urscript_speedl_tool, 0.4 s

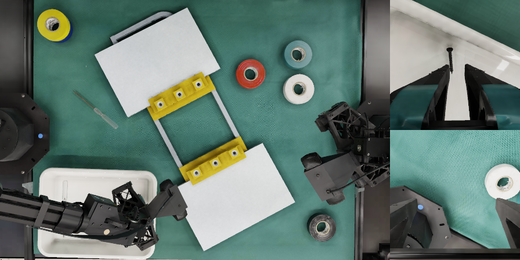R 286 665 -36, -6 100 -1, -55 -2 84, 70. L -132 848 -216, -4 100 -5, 45 -2 -89, 14. Camera 884, 2 100 -2, 100 -2 0

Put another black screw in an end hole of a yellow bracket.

speedl(in_tool([0.000, 0.000, 0.000, 0.00, 0.00, 0.00]), a=5) # right
rq_move(2) # right
speedl(in_tool([0.001, -0.002, 0.000, 0.00, 0.00, 0.00]), a=5) # left
rq_move(204) # left
